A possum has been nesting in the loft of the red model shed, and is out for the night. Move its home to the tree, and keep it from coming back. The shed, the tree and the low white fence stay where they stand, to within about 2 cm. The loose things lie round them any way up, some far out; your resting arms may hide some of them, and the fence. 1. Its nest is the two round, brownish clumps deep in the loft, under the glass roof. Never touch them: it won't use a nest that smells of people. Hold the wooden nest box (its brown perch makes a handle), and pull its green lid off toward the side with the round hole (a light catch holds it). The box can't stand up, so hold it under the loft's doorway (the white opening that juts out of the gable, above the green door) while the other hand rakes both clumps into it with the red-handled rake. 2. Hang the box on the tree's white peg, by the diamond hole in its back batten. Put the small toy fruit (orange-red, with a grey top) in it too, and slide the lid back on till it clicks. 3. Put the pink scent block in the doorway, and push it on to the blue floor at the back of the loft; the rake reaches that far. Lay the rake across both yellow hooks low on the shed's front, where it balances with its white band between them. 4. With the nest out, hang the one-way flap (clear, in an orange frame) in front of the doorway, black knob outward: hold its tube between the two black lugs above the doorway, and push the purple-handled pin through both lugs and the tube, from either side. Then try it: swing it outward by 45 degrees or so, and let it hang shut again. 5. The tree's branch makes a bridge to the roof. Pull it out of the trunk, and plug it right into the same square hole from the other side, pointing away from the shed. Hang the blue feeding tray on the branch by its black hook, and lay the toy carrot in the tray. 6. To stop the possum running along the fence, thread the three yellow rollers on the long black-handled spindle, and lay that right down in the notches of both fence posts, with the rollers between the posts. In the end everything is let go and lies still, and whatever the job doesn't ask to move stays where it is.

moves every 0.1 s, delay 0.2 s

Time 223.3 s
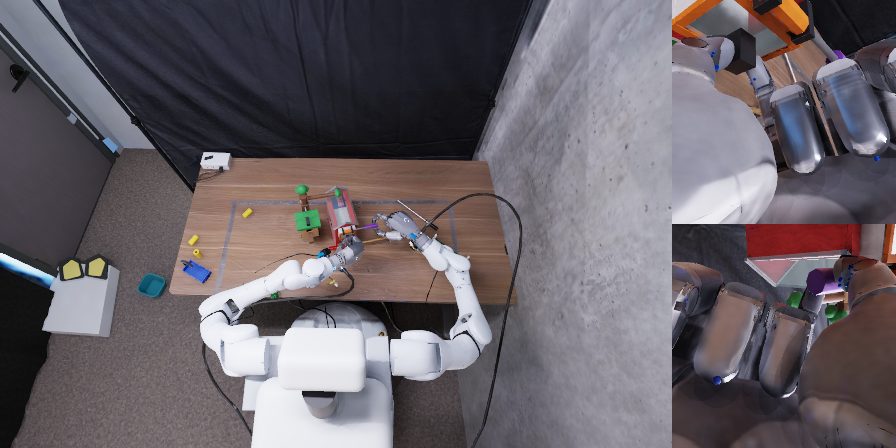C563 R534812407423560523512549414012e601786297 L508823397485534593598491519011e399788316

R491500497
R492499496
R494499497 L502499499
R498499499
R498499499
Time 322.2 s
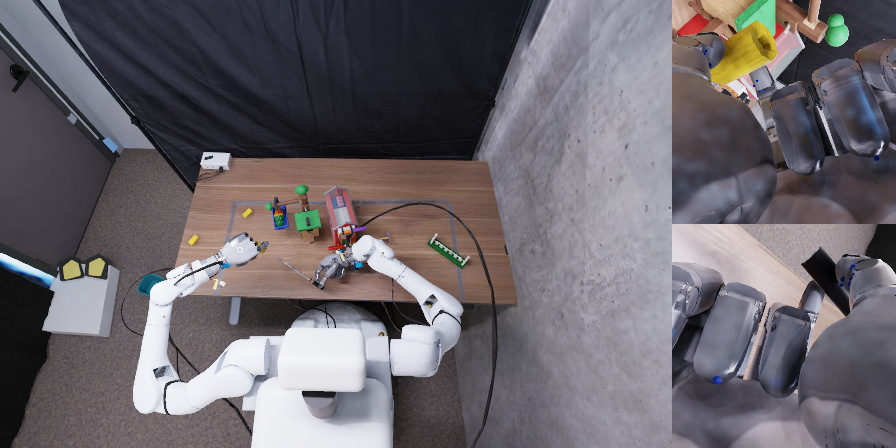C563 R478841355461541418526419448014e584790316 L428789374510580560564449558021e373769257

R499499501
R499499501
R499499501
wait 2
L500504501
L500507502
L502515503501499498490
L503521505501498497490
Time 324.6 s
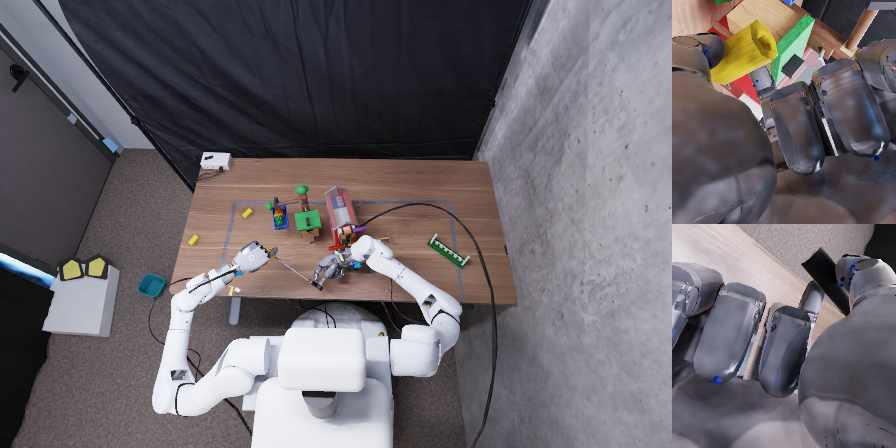C563 R477841355461541417526419448014e584791316 L433811377512578562559444559021e381781255

L507505496
L507505496
L505503497
L502502499
hold
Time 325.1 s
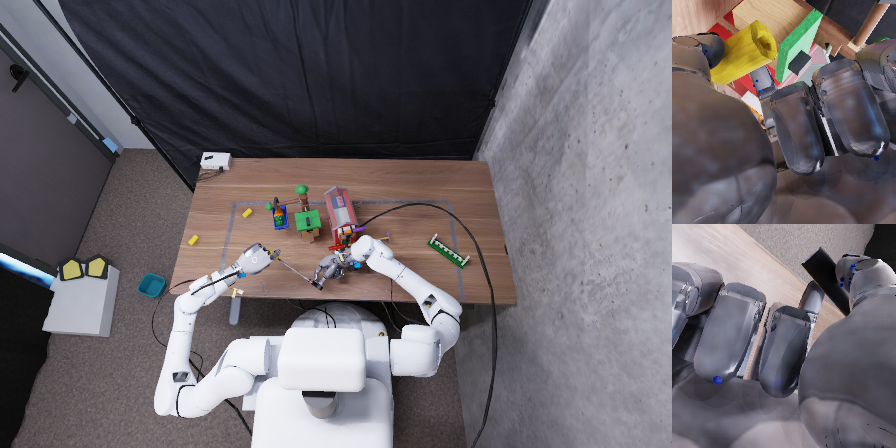C563 R477841355461541417526419448014e584791316 L436813376512578562559444559021e382781254

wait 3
L501501499
L502501498
L505503497
L508505496
L510506496
L511506495
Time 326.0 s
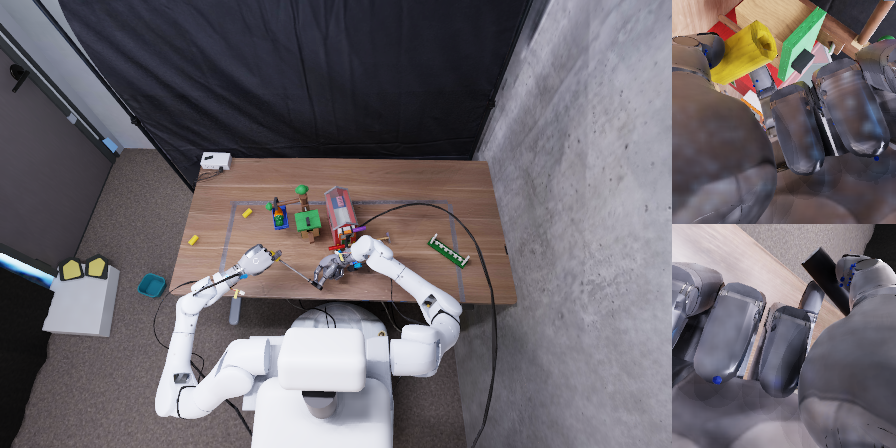C563 R477841355461541417526419448014e584791316 L437814375512578562559444559021e383782253

L507504497
L503501498
hold
hold
hold
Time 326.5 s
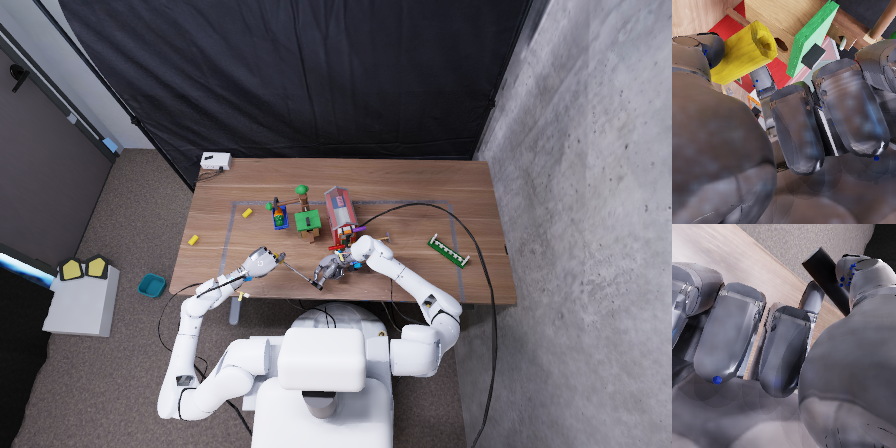C563 R477841355461541417526419448014e584791316 L440816374512578562559444559021e384783252

L500499500501500500514
hold
hold
L500500500500500500492
L500500500500500500491
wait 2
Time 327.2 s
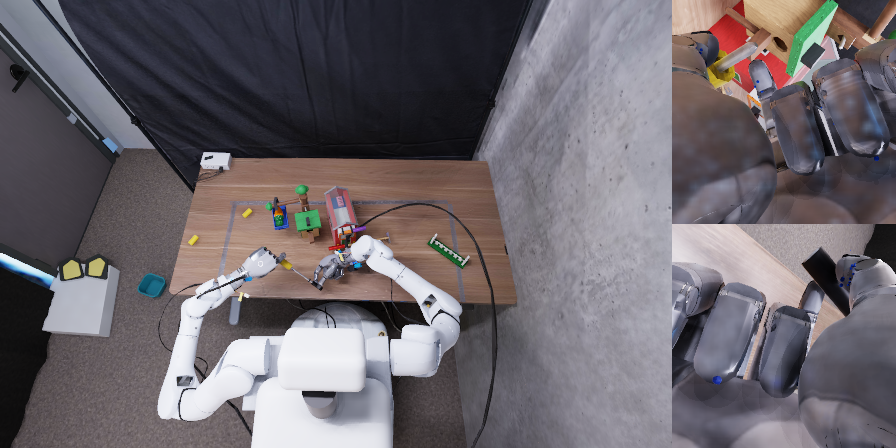C563 R477841355461541417526419448014e584791316 L440816374512578562559444558024e384783252

hold
hold
L500500500500500500518
L500500500500500500518
L500500500500500500510
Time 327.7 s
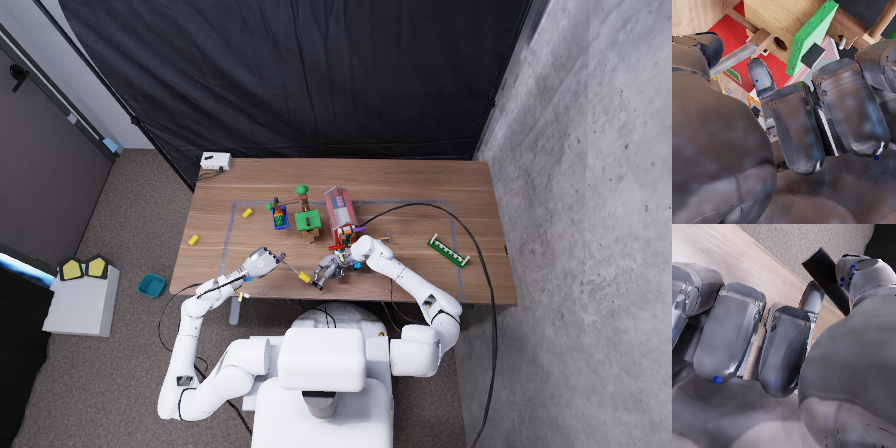C563 R477841355461541417526419448014e584791316 L440816374512578562559444558026e384783252

hold
hold
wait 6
L497498502
L493495504
L484490508
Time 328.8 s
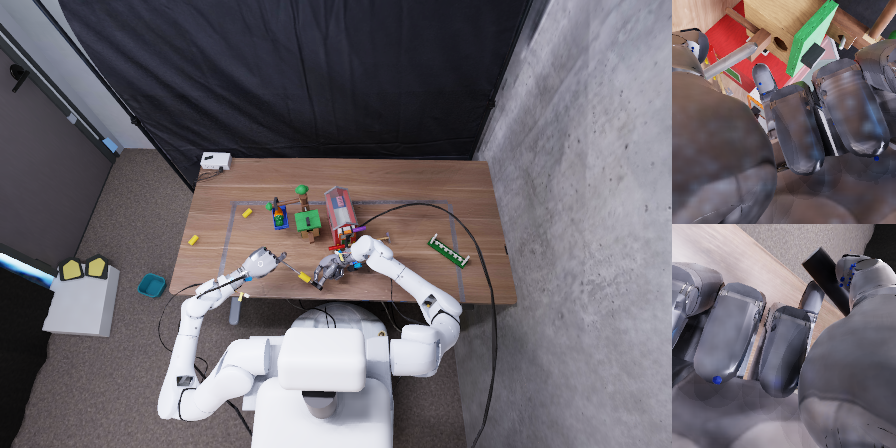C563 R477841355461541417526419448014e584791316 L440816374512578562559444558038e384783252

L478485512
L474486517500497499506
L474489520499495497506
L476498522496491494505
L479503524495488492500
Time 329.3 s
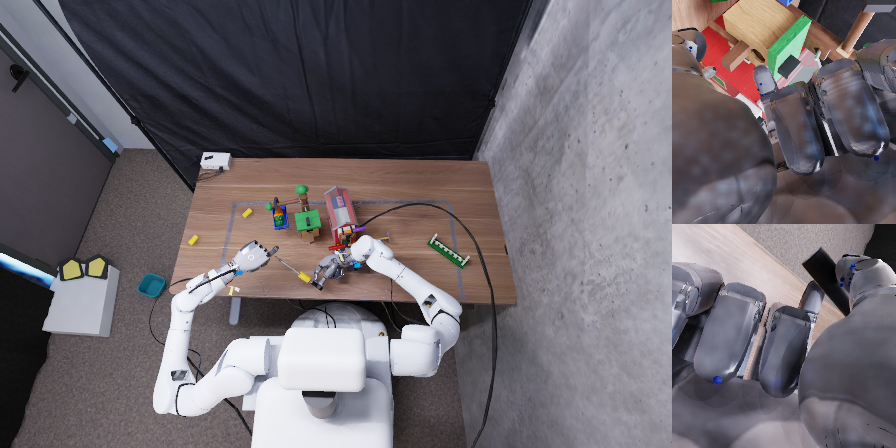C563 R477841355461541417526419448014e584791316 L432811378513578562556443560042e381781256

L482508524495487490500
L483509524494486489500
L482510525494486489500
L483509525494486489500
L483511525494485489500
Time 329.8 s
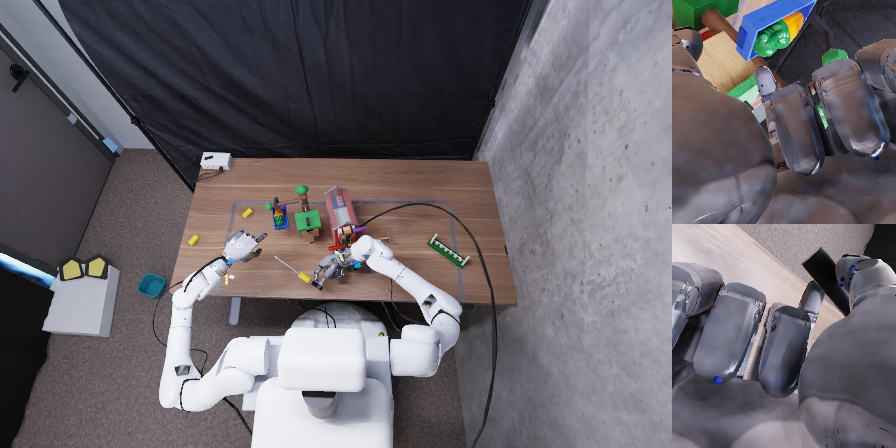C563 R477841355461541417526419448014e584791316 L422812390512581557532443575045e383785259

L484511525495485489500
L485513525495486489505
L485514525494486489505
L485515525494486488500
L485516526495486488500
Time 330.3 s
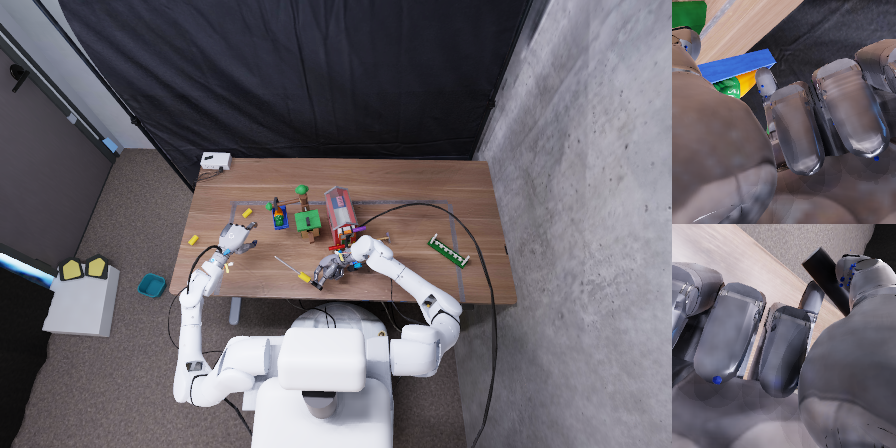C563 R477841355461541417526419448014e584791316 L412818402513585551501448586048e390792263

L485518526494486488500
L485519526494486488500
L486520526495486489500
L486522526495486489500
L493514517497492493500e507505514
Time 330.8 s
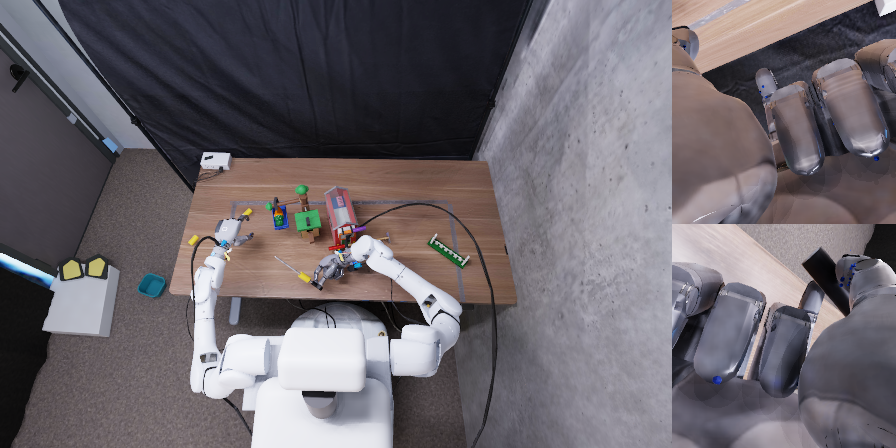C563 R477841355461541417526419448014e584791316 L403828415518587546469461587049e397799270

L493514516497492493505e506504514
L489520520495489492505
L492517516496491493500
L494515517497492492500
L489520521496489491500
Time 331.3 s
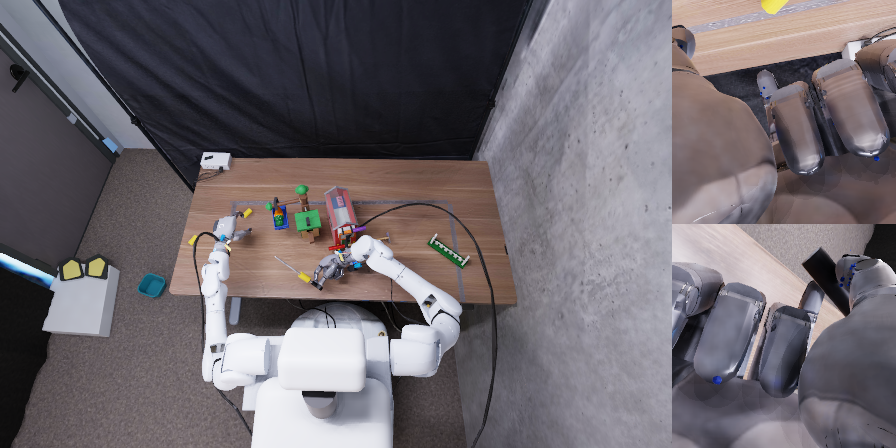C563 R477841355461541417526419448014e584791316 L397837423522588543448473581053e403803279

L492518517496491493500
L494515517497492493500
L491516518497492493500
L492517517497492493500
L497508512498495496500
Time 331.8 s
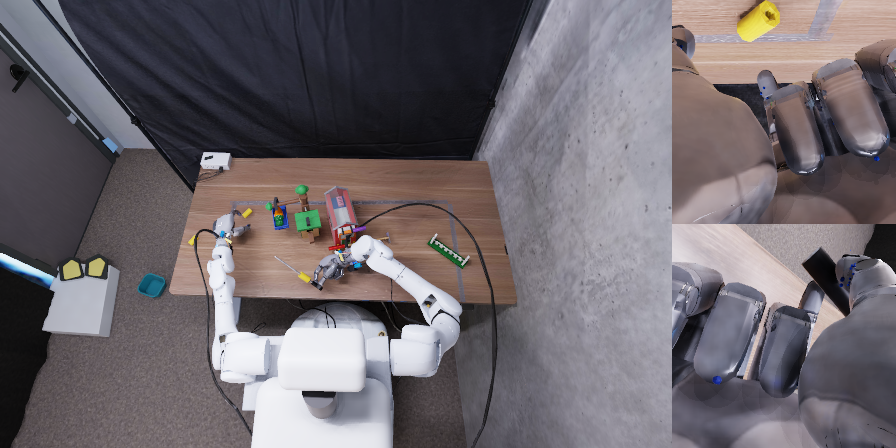C563 R477841355461541417526419448014e584791316 L392846431526588541433486573053e409804287

L498506510499496496500
L497507510499496496500
L496509509498496496500
L497506508499496497500
L498504507499497497500
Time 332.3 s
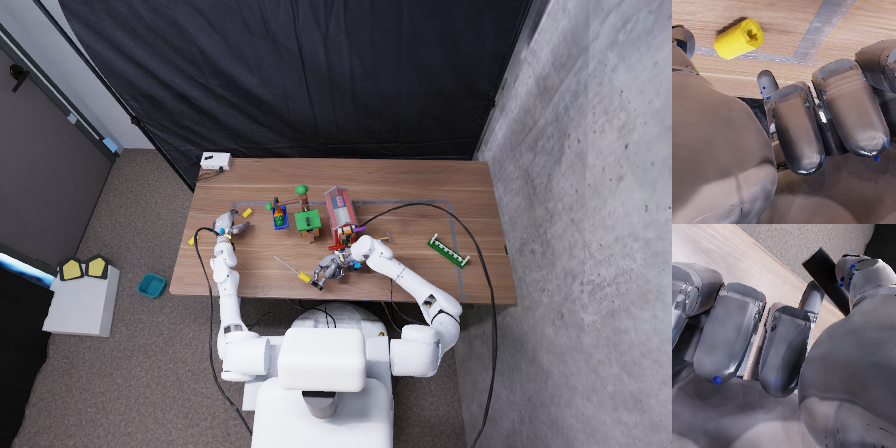C563 R477841355461541417526419448014e584791316 L389852436528587540426494566053e412804294

L500505506499498498500
L499504507499498498500
L499505506499497498500
L499504506499498498500
L501502504
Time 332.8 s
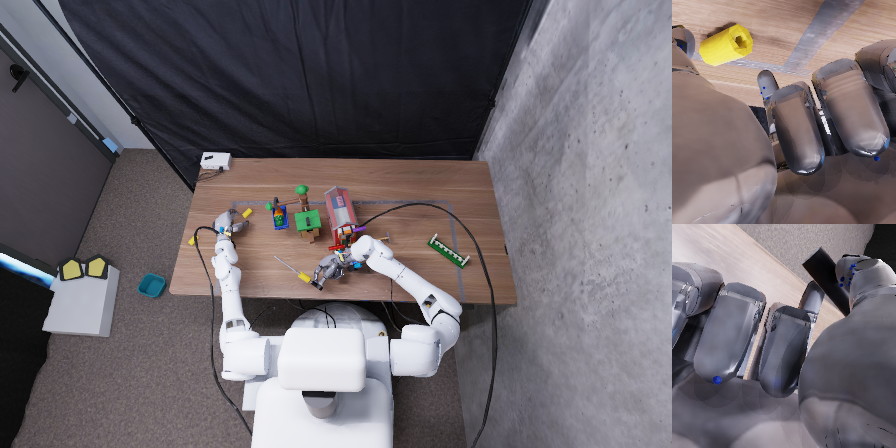C563 R477841355461541417526419448014e584791316 L387855438530587540422498562053e413804299

L501500502
L502499501
L502499501
L502500501
L502500501
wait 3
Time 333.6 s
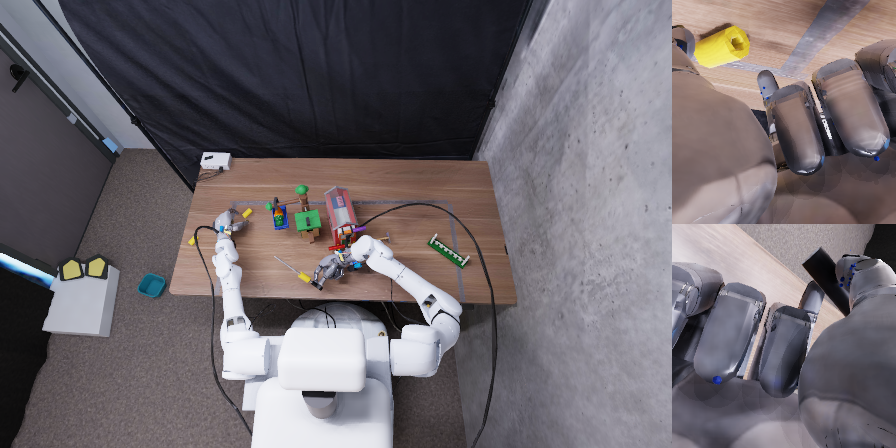C563 R477841355461541417526419448014e584791316 L387856439530587540421499561053e414803300

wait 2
L501501502
L501502505500499500500
L503504509500498500494
L505506512500497500494
L506507513500498500493
L505506513500498500500
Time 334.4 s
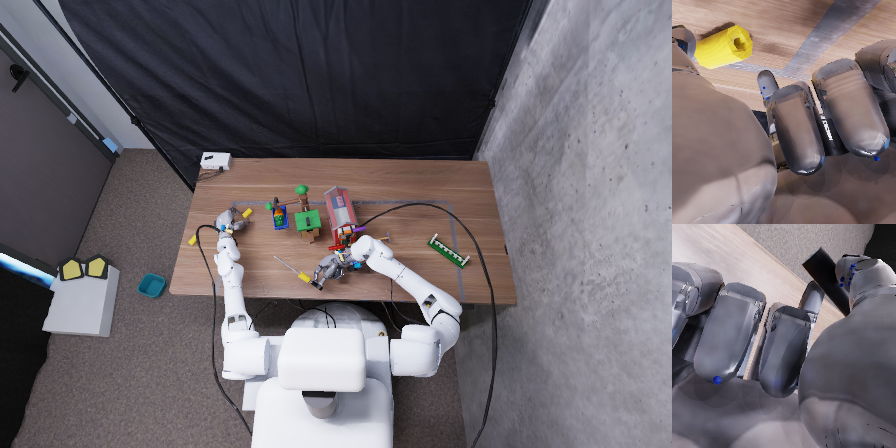C563 R477841355461541417526419448014e584791316 L387857442530587540420499560051e414803303

L503504509
L503503507
L502503506
L502503507500499500500
L502502506
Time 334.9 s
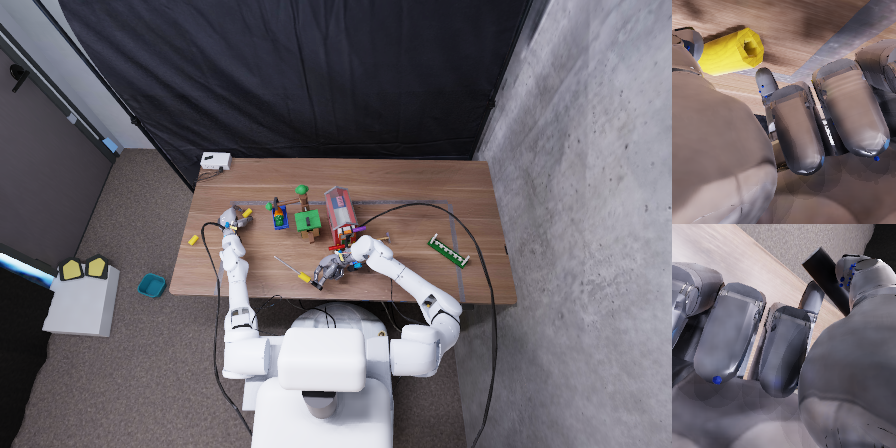C563 R477841355461541417526419448014e584791316 L389859446529587541419499558045e417801308

L502503505
L502503506
L502502505
L502500503
hold
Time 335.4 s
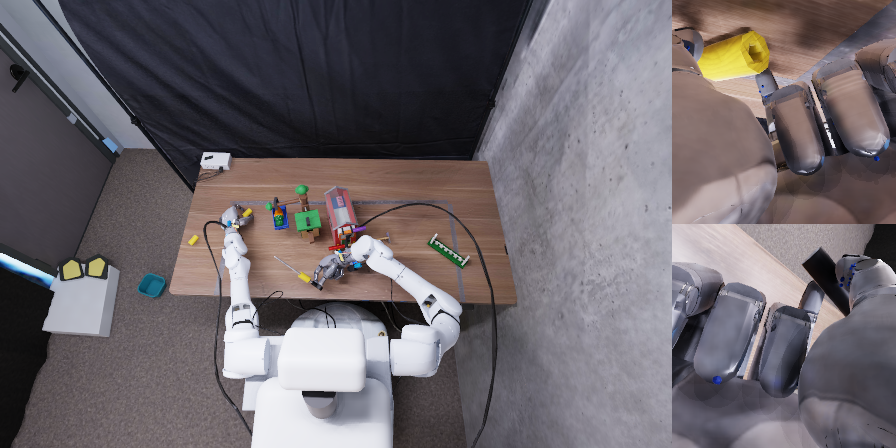C563 R477841355461541417526419448014e584791316 L390861449528587541418500557045e417800311

L500501500500500500460
L500501500500500500460
L500500500500500500483
L500500500500500500483
L500500500500500500483
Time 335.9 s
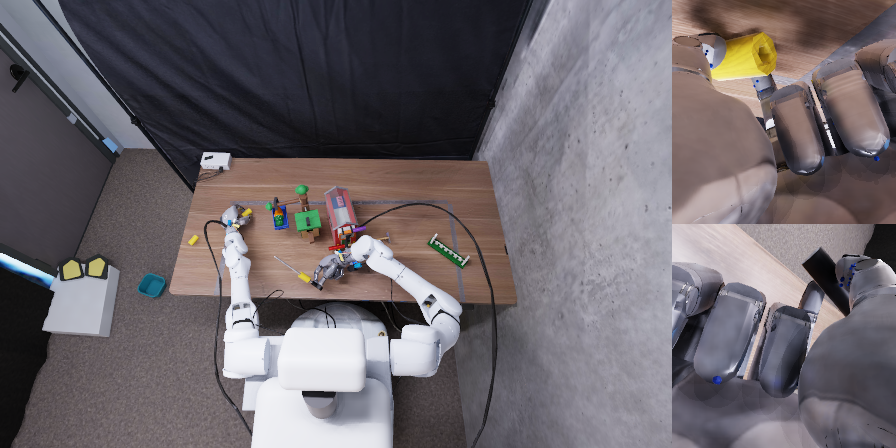C563 R477841355461541417526419448014e584791316 L391861449528587541418500558020e417799312

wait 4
L500494500
L500488500
L500476498501501501490
L500469494501502501490
L504467484503508504490
L506471475504513507490
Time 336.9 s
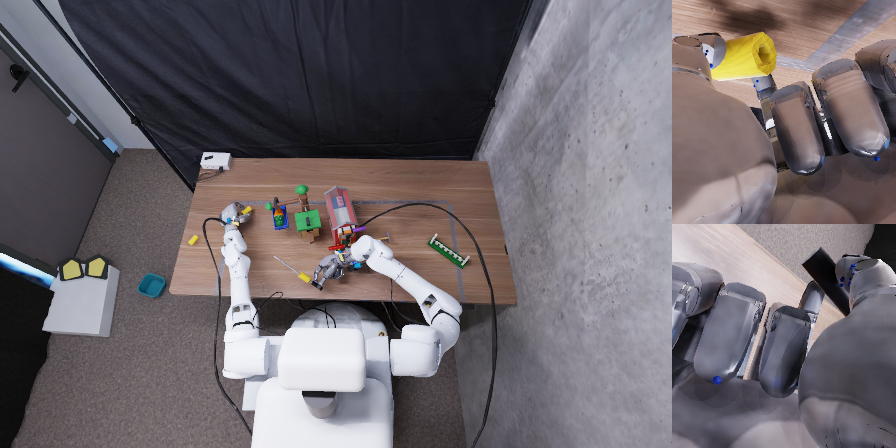C563 R477841355461541417526419448014e584791316 L392854449529587541419499559020e417801309

L508477468504516508490
L509479466504516508490
L509478465505517509490
L510478465505517509490
L509479465504517509490
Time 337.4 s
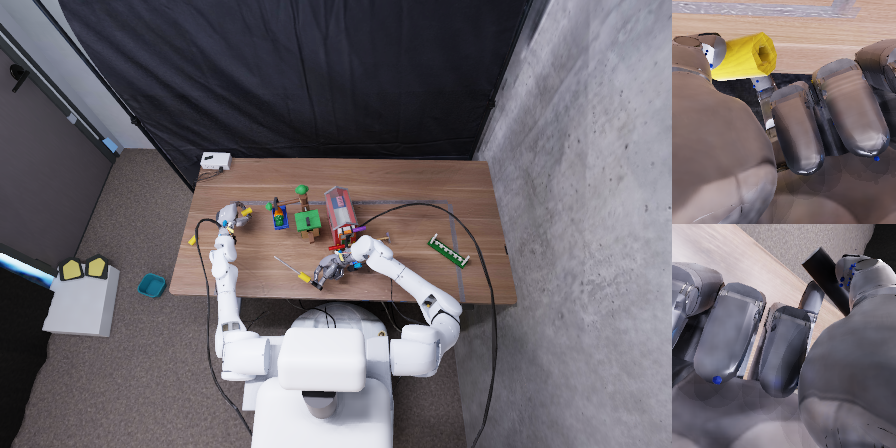C563 R477841355461541417526419448014e584791316 L397839438530586541437486576020e408803294

L510478466504517509490e470487471
L509477466504517510490e470484474
L509478466504517510490
L510477467505517509490
L510477468505517509490
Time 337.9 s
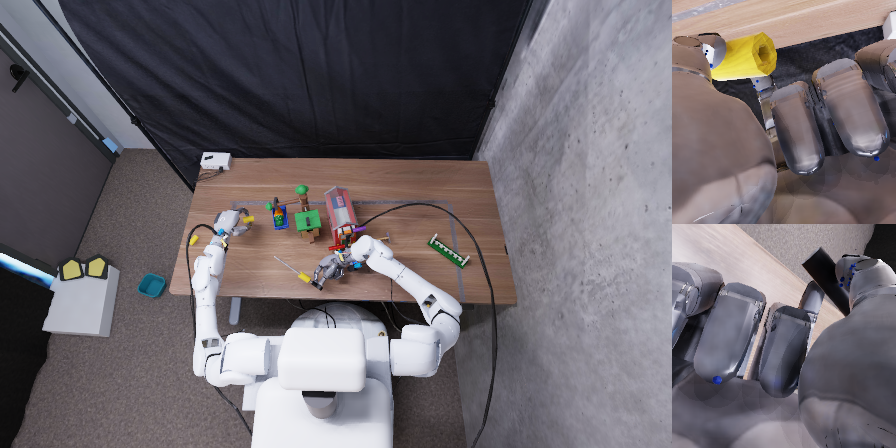C563 R477841355461541417526419448014e584791316 L404827422529587539466471590020e395798280

L510476468504517509490
L510475468505517509490
L510475469505517509490
L511476469505517509490
L511475469505517509490
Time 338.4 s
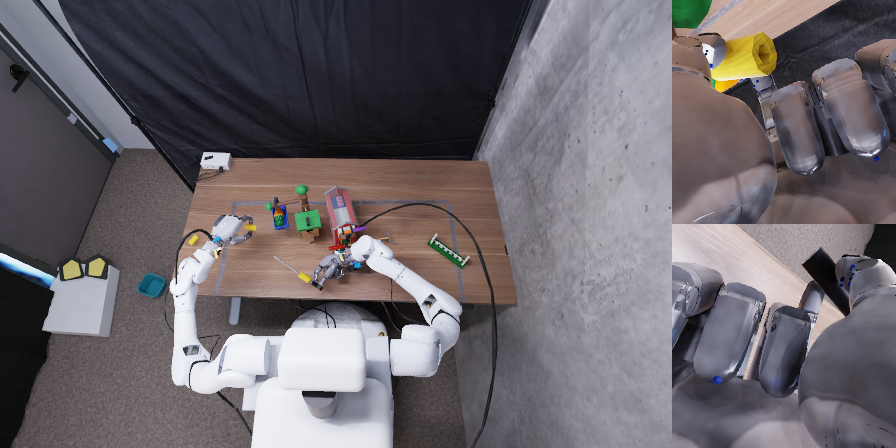C563 R477841355461541417526419448014e584791316 L411815406529588539500460592020e385789274

L511474469505517509490
L511474470505517509490
L512474470505517508490
L512474470505517508490
L512474470505518509490e484472503
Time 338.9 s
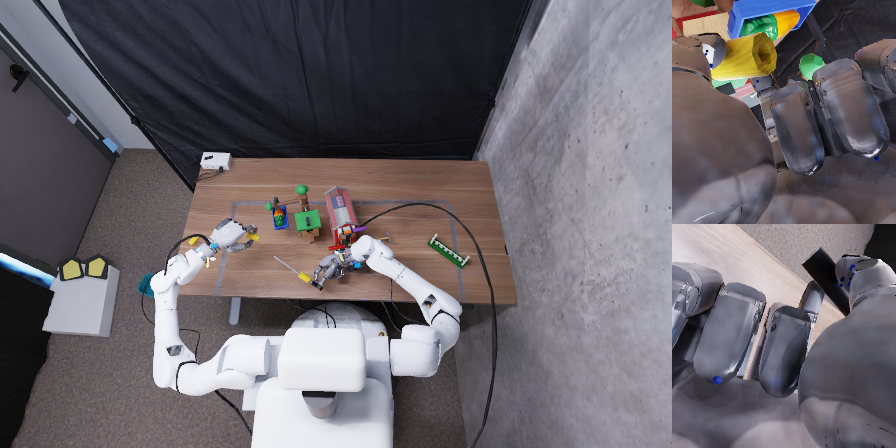C563 R477841355461541417526419448014e584791316 L417802390528588538534454582020e377779273

L506483483503511506490e489479502
L501495495501503503490
hold
hold
hold
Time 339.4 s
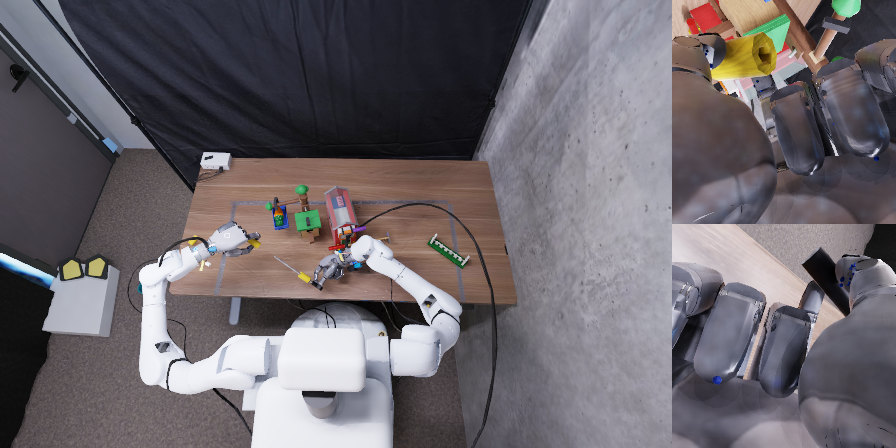C563 R477841355461541417526419448014e584791316 L421794381527589538552454572020e372771274

hold
L501502500
L503505499
L507512498
L511517498499499499490e503504492
L514519497e503505490
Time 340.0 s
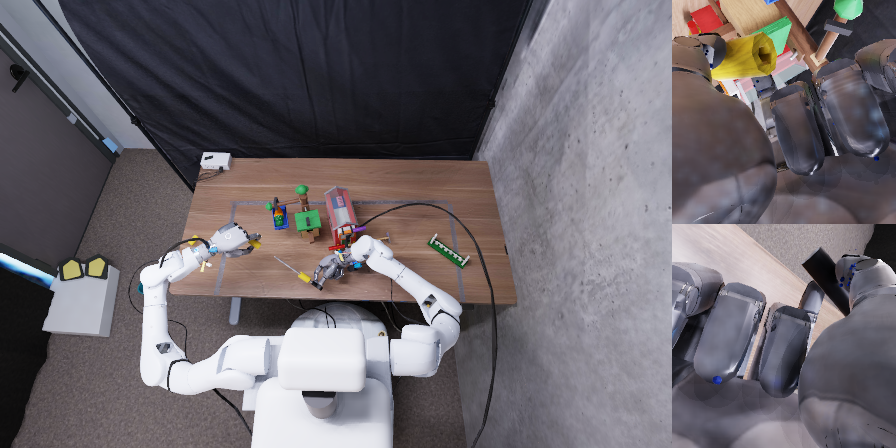C563 R477841355461541417526419448014e584791316 L421796381526589538552454572020e373773273

L515522495499499500490
L516523495
L516521495
L510512497
L509508497e501501494
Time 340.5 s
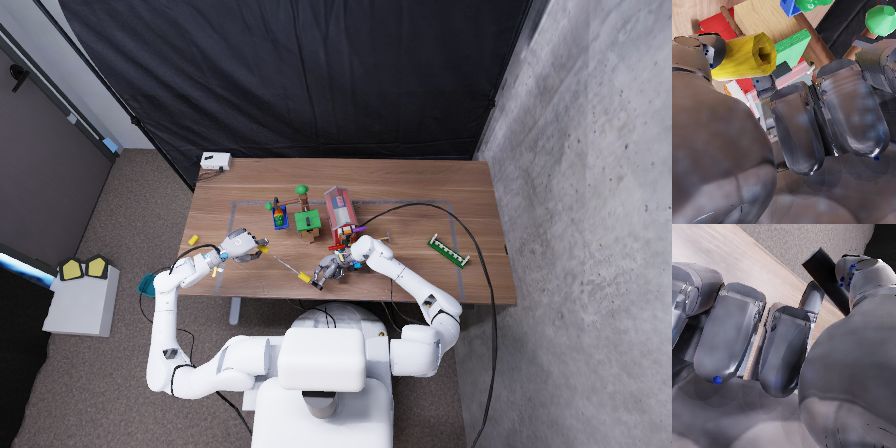C563 R477841355461541417526419448014e584791316 L427806380525589538551455573020e376777269

L509509498500499499490e501501493
L508509496
L507506495
L507504496
L507504496
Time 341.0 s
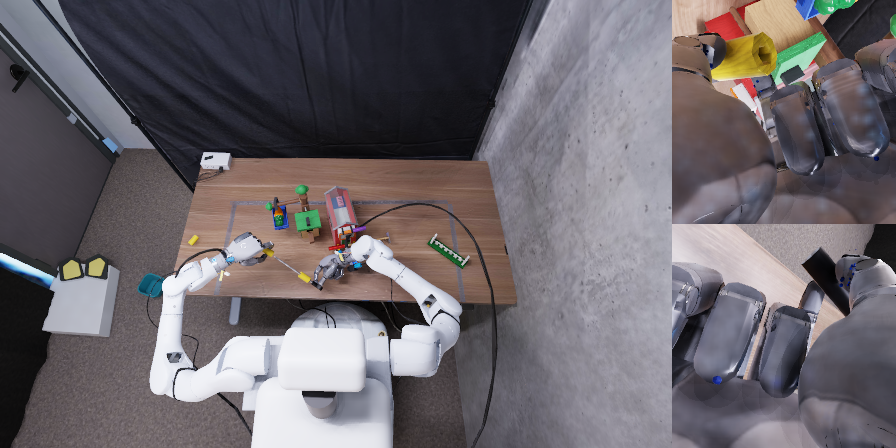C563 R477841355461541417526419448014e584791316 L431810379526589538549454574020e377779267

L507504496
L506505497
L506505497
L507505496
L508504496
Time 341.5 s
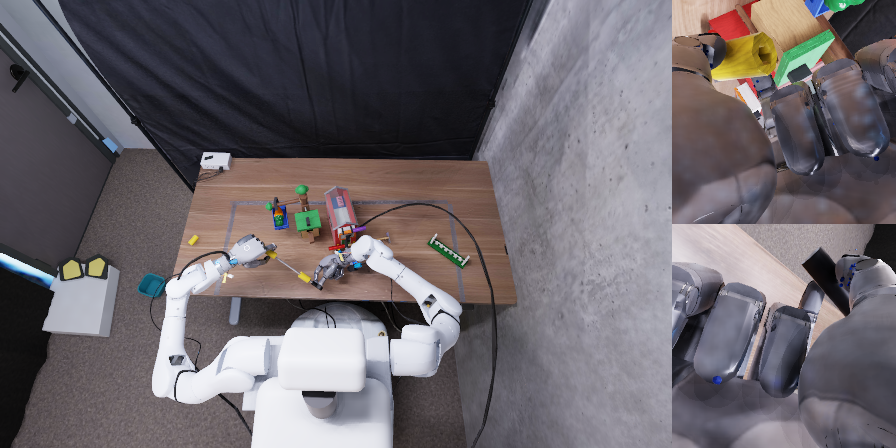C563 R477841355461541417526419448014e584791316 L433812377526589538549454574020e378780266

L505503497
L502501498
hold
hold
hold
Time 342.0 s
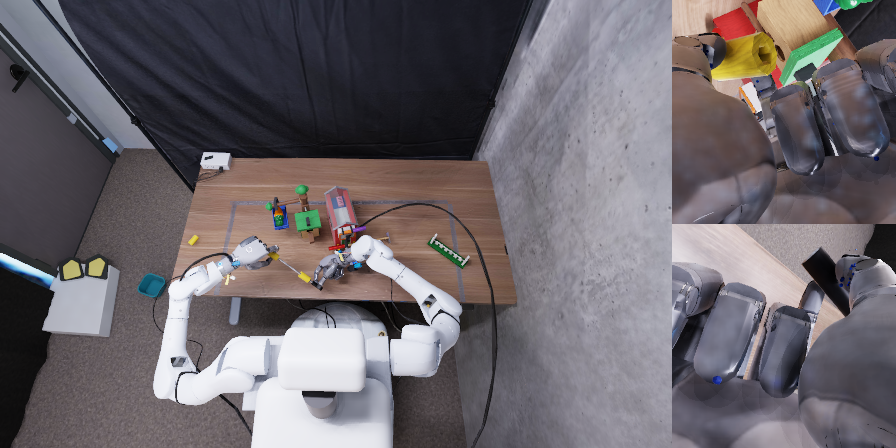C563 R477841355461541417526419448014e584791316 L435813376526589538549454574020e379781264

hold
L502501500
L503502499
L506503498
L508505496500500501490
L511506495
L512506495500501501490
L508504497
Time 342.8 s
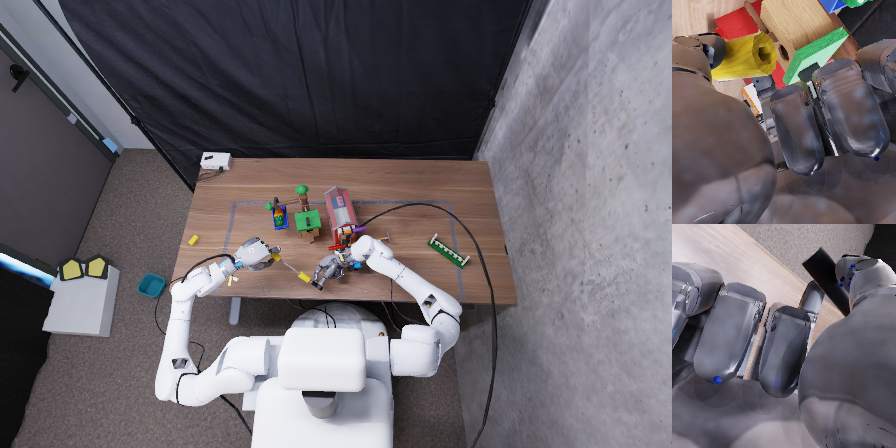C563 R477841355461541417526419448013e584791316 L437814375525589538550454574020e380782263

L503502498
hold
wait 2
L501500500500500500514
L501500500500500500505
hold
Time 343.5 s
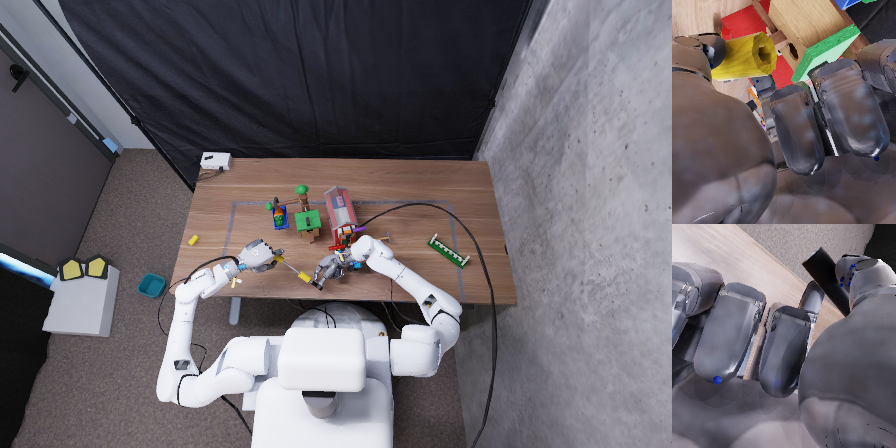C563 R477841355461541417526419448013e584791316 L440816374524589538551455573020e381783262

hold
hold
hold
hold
L500500500500500500518
L500500500500500500518
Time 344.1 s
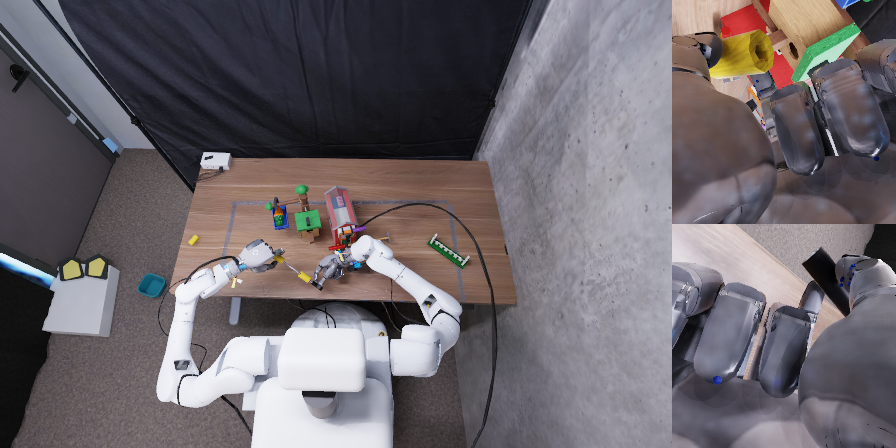C563 R477841355461541417526419448013e584791316 L440815374525589538551455573023e381783262

L500500500500500500508
hold
hold
hold
hold
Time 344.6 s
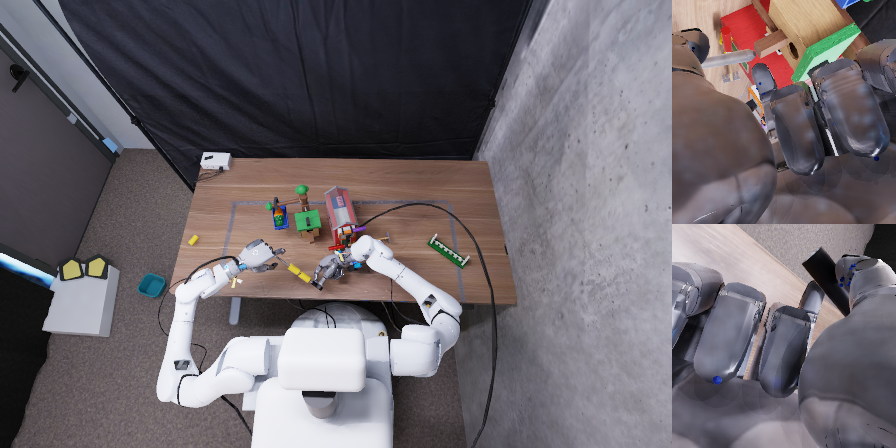C563 R477841355461541417526419448013e584791316 L440816374525589538551455573037e381783262

hold
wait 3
L497498502
L493496503
L485490508500500501505
L478485512501500501505
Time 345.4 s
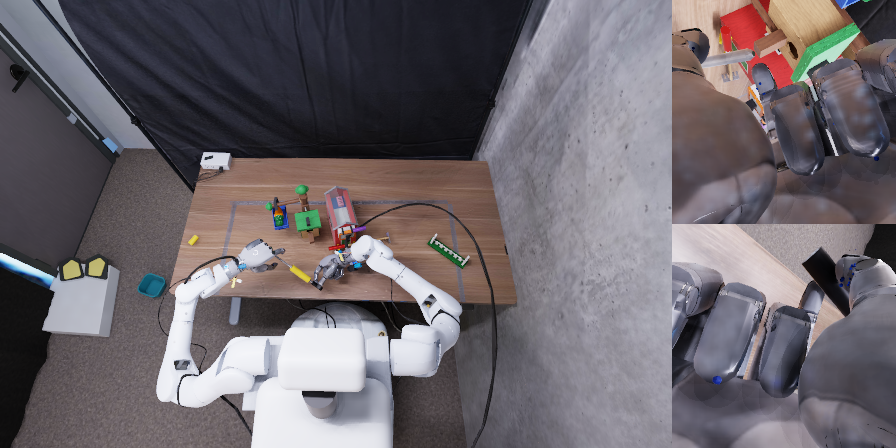C563 R477841355461541417526419448013e584791316 L440815374525589538550455574037e380783263

L469487516500497501505
L465491516499494500500
L463501515497491500500
L464507512496489500500
L468509510497490500500
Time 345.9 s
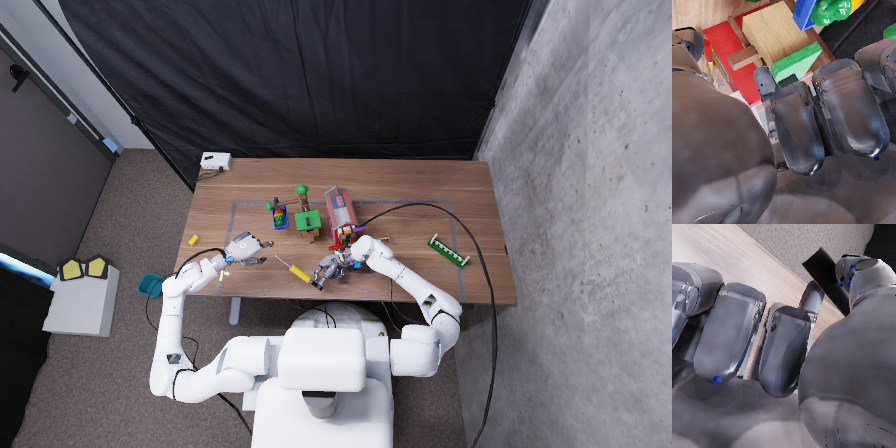C563 R477841355461541417526419448013e584791316 L428811380523590538546456577043e377779266

L469511509497490500500
L467513509496488500500
L466513509496488500500
L466513509496488499505
L466514509496488499505
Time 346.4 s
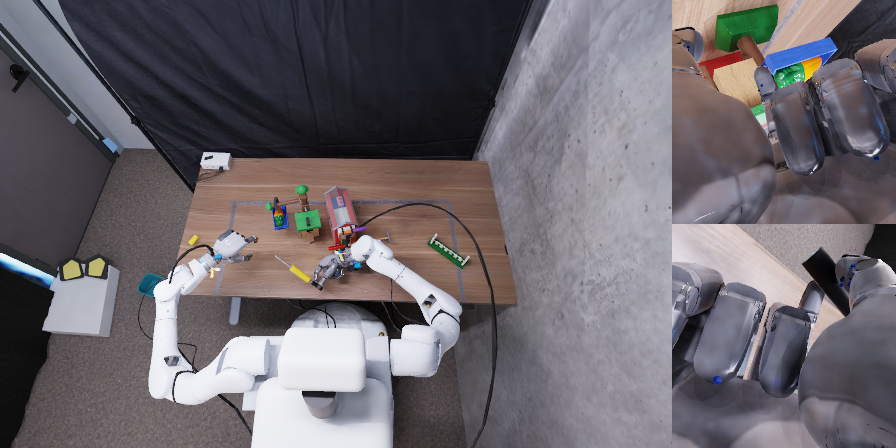C563 R477841355461541417526419448013e584791316 L412816385516592535531461587044e377779265

L466514509496488499500
L466513509496488499500
L466513510496488500500
L467512510496488500500
L468512510496488499500
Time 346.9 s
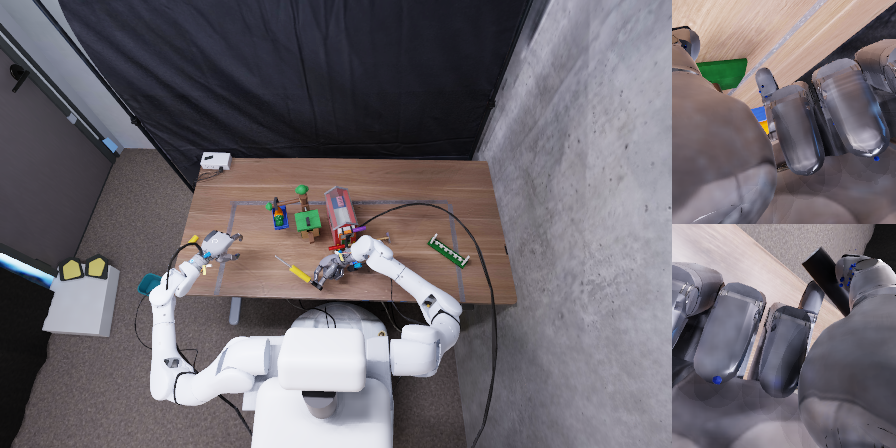C563 R477841355461541417526419448013e584791316 L395824390510595531512468594048e378780264

L468513510496488499500
L468513510496488499500
L468512510496488499500
L467512511496488500500
L468512511496488500500
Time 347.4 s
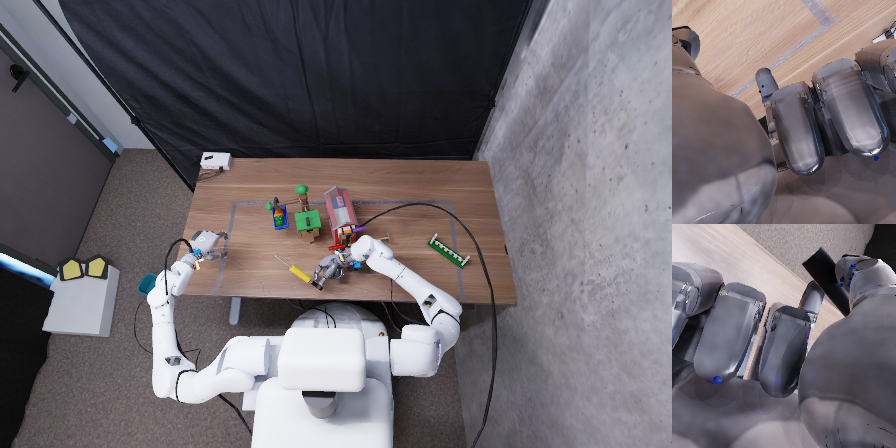C563 R477841355461541417526419448013e584791316 L379831395505597525491476597048e379781266

L469512511496488499505
L468513511497488499505
L468512511497488499500
L468512511496488500500
L468512511496488500500
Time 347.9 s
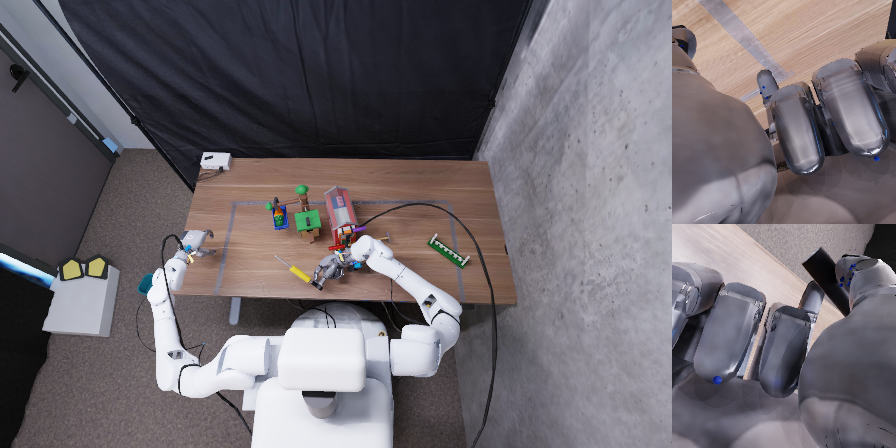C563 R477841355461541417526419448013e584791316 L363838399501598518471483594052e380783271

L469511512497489499500
L469512512497489499500
L468511512496488500500
L470509512496489500500
L482505509498493499500
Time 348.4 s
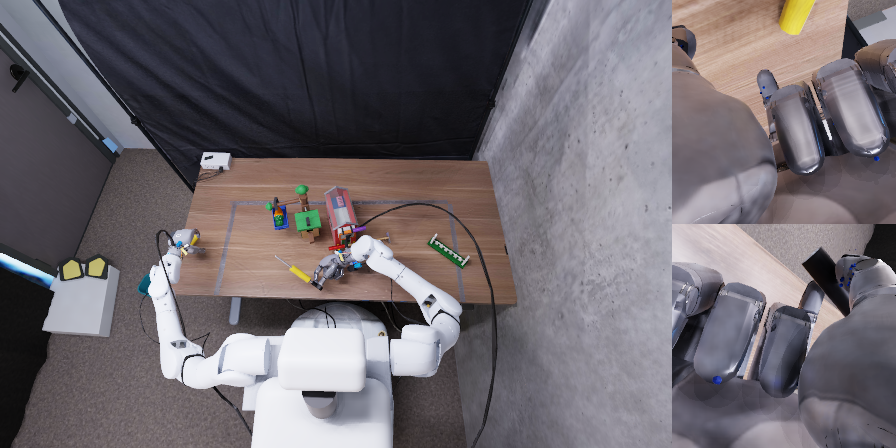C563 R477841355461541417526419448013e584791316 L347845404498599510452490587052e380784279

L485504507499494499500
L484504507499494500500
L485505506499495500500e498495513
L488503506499496500500e498495511
L488502504498496500500
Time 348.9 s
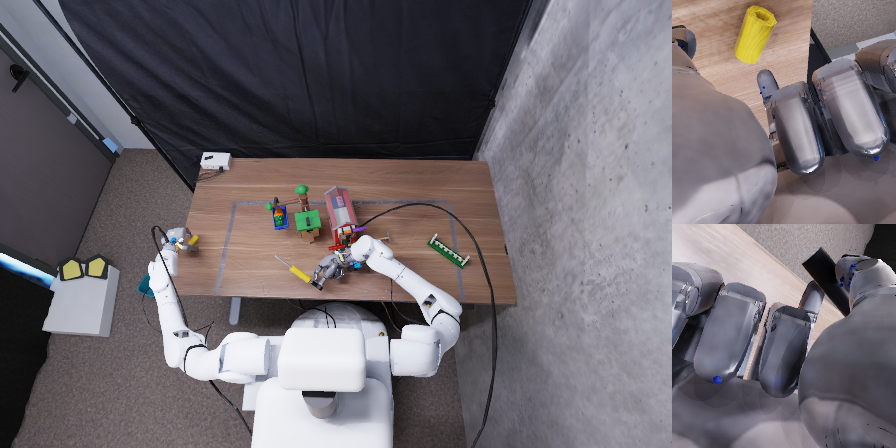C563 R477841355461541417526419448013e584791316 L337849407498600506441494581052e381784287

L491501504499497500500
L492500504500498500500
L492501503500497500500
L492501503
L493501503499498500500
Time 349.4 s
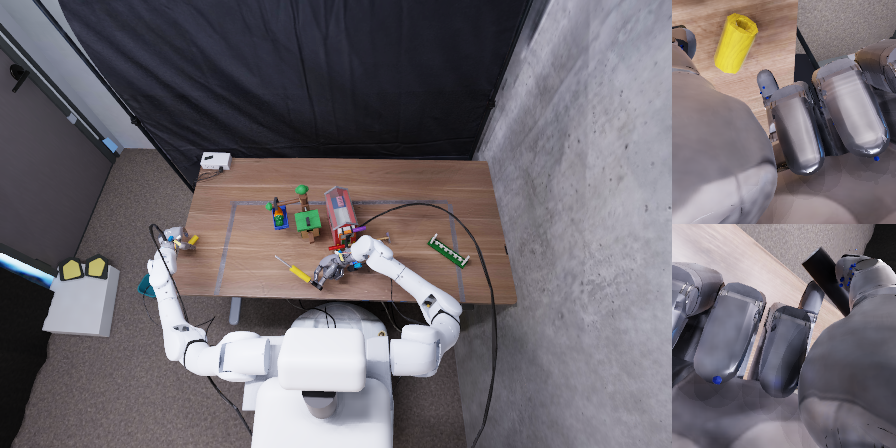C563 R477841355461541417526419448013e584791316 L333851408498600504437496577052e381782291

L496500502
L498498502
L498498501
L498499501
L498499501
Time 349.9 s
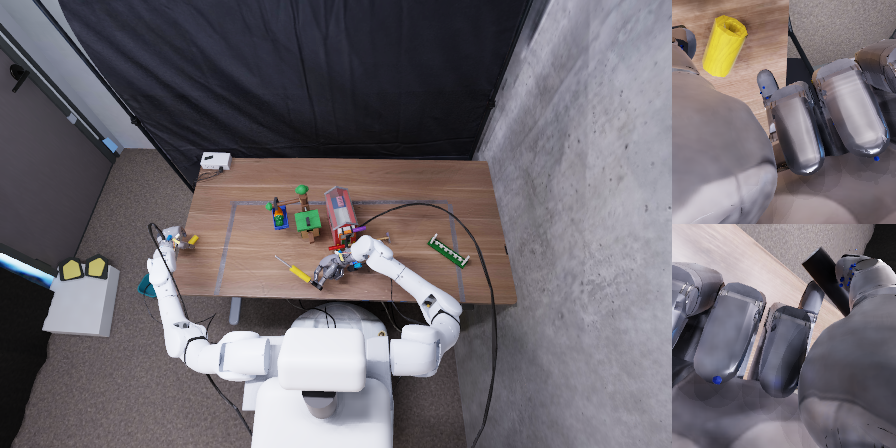C563 R477841355461541417526419448013e584791316 L331852409498600503435497576052e381782293

L499498501
hold
hold
hold
hold
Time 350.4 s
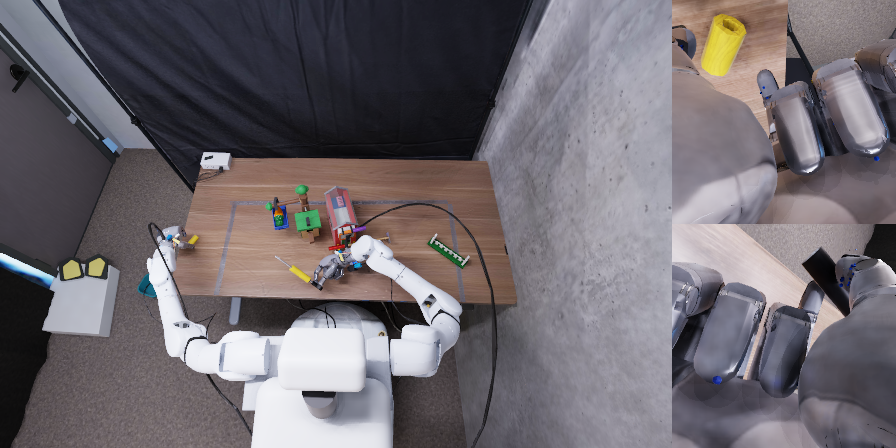C563 R477841355461541417526419448013e584791316 L331851409498600503435497576052e382782294

L500502501500497500500
L500503502500495500500
L504508504501491500494
L505511506501487500494
L508514507500485499500
L509513508500485499500
L508507508501491499500
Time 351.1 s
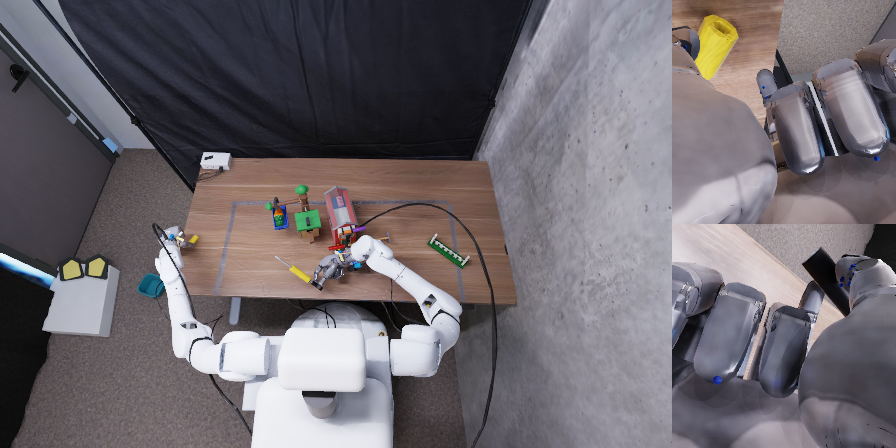C563 R477841355461541417526419448013e584791316 L330854411496600503423495564048e385786294

L508506508501494499500
L504506506501493500500
L506508507500493499500
L505506505500496499500
L504505505
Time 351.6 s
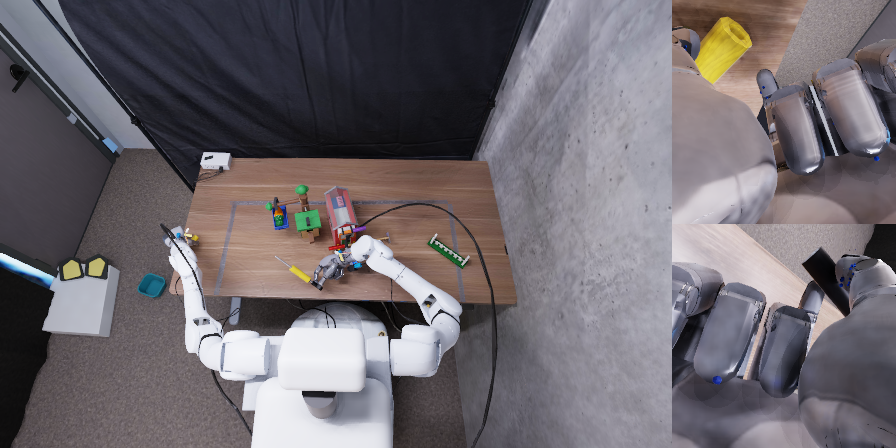C563 R477841355461541417526419448013e584791316 L331858413496600502414495550048e391791298

L503506504
L504508504
L503505504
L503503502
L502501501
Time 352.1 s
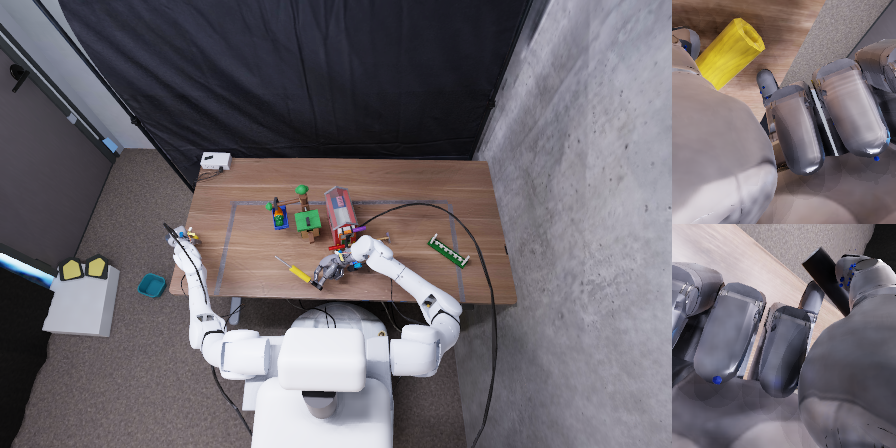C563 R477841355461541417526419448013e584791316 L332860415496600502412496548048e393791301

L502501501500500500460
L502501501500500500460
L502502501500500500482
L502501500500500500482
L501501500500500500482
